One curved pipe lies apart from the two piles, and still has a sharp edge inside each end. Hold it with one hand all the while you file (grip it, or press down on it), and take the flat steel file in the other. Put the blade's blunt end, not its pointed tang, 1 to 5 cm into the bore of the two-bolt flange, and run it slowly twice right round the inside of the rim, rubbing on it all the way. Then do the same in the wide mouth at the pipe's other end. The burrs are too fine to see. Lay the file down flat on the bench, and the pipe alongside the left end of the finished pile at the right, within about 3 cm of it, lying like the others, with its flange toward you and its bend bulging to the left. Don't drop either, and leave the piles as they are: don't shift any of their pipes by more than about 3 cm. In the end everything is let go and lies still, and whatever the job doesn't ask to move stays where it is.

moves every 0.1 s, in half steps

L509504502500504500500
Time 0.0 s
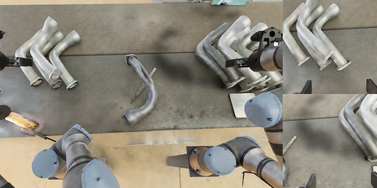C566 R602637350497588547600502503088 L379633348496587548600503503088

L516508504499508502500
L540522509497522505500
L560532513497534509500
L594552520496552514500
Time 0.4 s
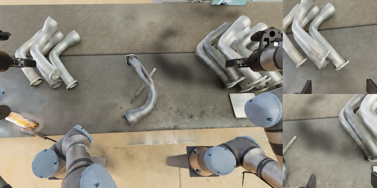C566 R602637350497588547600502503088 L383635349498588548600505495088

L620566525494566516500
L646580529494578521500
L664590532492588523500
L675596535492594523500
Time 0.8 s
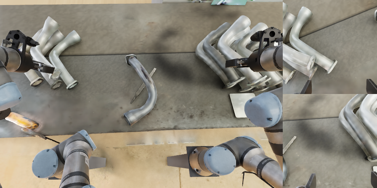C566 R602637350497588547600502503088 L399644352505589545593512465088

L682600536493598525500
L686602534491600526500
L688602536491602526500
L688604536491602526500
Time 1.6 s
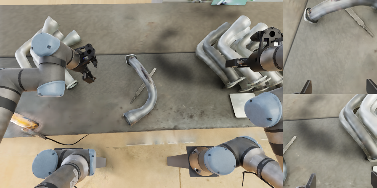C566 R602637350497588547600502503088 L440667361517594529537521410088

L688602536493602525500
L688602536493602525500
L688602536493602525500
L686602536493602525500
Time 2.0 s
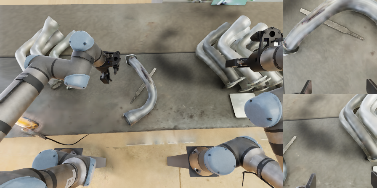C566 R602637350497588547600502503088 L463679365517597518494519402088

L686602536493602525500
L686602536491602526500
L686604536491602526500
L682602536491598526500
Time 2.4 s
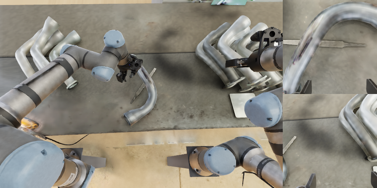C566 R602637350497588547600502503088 L485691370513599508452513413088

L675598535493596525500
L655588531494584523500
L635576526495574518500
L604560519496556514500
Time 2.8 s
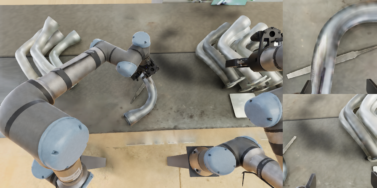C566 R602637350497588547600502503088 L507703374504600502420504440088

L577544514497542511500
L549530510498526507500
L529518506497516505500
L516510504499508502500
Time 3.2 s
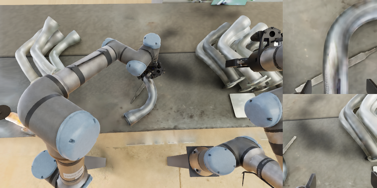C566 R602637350497588547600502503088 L514707375500600500413501451088

L509506502
L504502501
hold
hold
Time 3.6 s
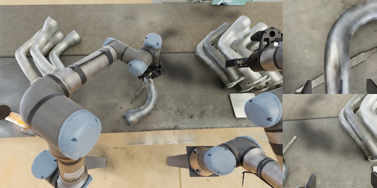C566 R602637350497588547600502503088 L514707375500600500412500452088

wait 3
L498508501
L498518501
L499542502
L499566502
L499588502
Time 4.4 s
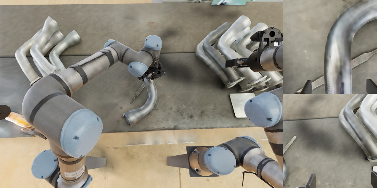C566 R602637350497588547600502503088 L515711376500600500412500453088

L498602501
L496602501
L496596501
L496578499
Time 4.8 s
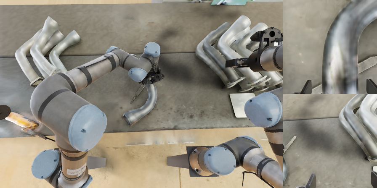C566 R602637350497588547600502503088 L515723376500600500412500453088

L498564499
L498542499
L498528499
L498516499
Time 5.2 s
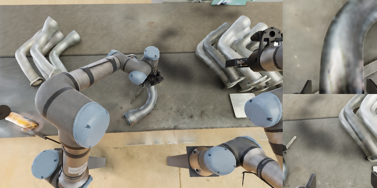C566 R602637350497588547600502503088 L515729376500600500412500453088

L498508501
L498504501
hold
hold
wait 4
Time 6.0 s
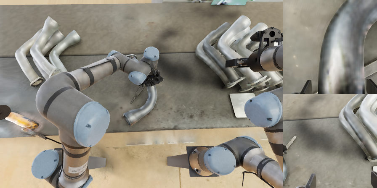C566 R602637350497588547600502503088 L514730376500600500412500452088

L500502500500498500460
L500504500500498500460
L500504500500498500460
hold
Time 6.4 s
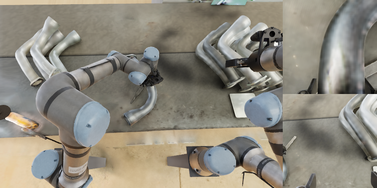C566 R602637350497588547600502503088 L514730376500600500412500452066

L500502500500500500460
L502500499500500500460
L499494498500500500460
L499494498500500500460
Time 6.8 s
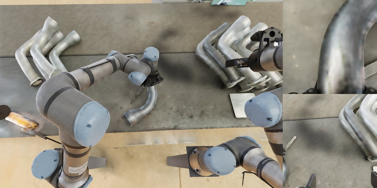C566 R602637350497588547600502503088 L514730376500600500412500452058

L499486498500500500460
L499480498
L498464501
L499448504502496499490
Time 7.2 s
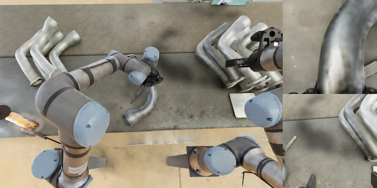C566 R602637350497588547600502503088 L514729375499600499412499452058

L493444517502482499490
L486444529502468499490
L476458545502448499490
L467468556502432499490
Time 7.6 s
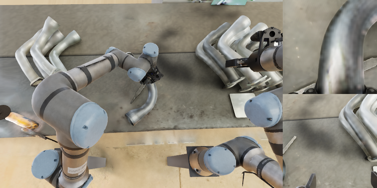C566 R602637350497588547600502503088 L512724378499600499419499442058

L458478569502418499490
L452484577502408499490
L447490581502400499490
L445494583499396498490
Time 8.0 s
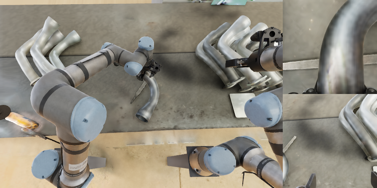C566 R602637350497588547600502503088 L507723385500600499441499419058

L444494586501394498490
L444494586499394498490
L444494586500394500490
L444494586500394500490
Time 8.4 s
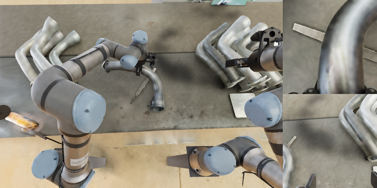C566 R602637350497588547600502503088 L499723396500600499487499401058

L444494586500394500490
L444494586502394499490
L444494586502394499490
L445494587502394499490
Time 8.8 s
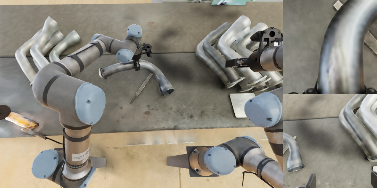C566 R602637350497588547600502503088 L493723406500600499531499405058

L445494587502394499490
L445494587500394500490
L444494586499394498490
L444494586499392498490
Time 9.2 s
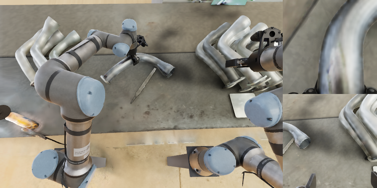C566 R602637350497588547600502503088 L486723416500600499569499427058

L444494586501392498490
L444494586502392499490
L444494586502394499490
L444494586500394500490
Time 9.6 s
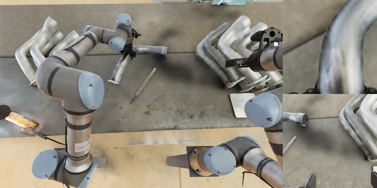C566 R602637350497588547600502503088 L479723426501600499594499465058

L449494580500402500490
L451496575500410500490
L462504561502426499490
L469512551502440499490
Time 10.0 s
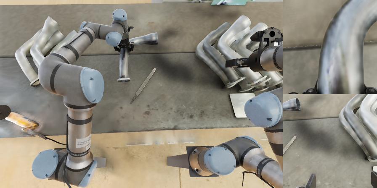C566 R602637350497588547600502503088 L473724434501600499600499502058

L479520535502460499490
L488524524502476499490
L494522516502488499490
L499520511502494499490
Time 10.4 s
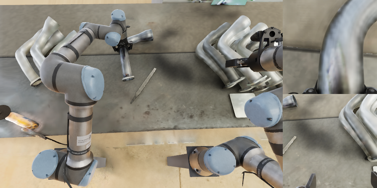C566 R602637350497588547600502503088 L471727437501600499599499515058

L500512508
L502506506
hold
hold
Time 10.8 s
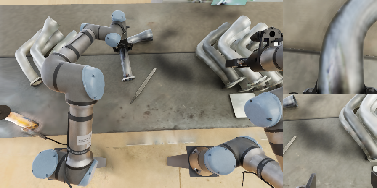C566 R602637350497588547600502503088 L471729438501600500599499516058

hold
hold
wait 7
L500488500500500500514
L500478500500500500514
